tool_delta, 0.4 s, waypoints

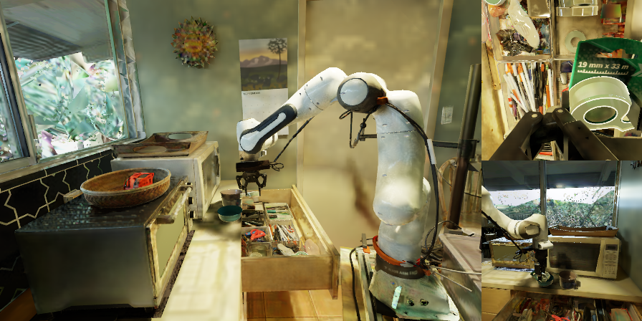R 40 397 1018, 7 100 2, -100 7 3, 58. Camera 740, -1 22 97, 100 4 0

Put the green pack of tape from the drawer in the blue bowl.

R514585505500499501460
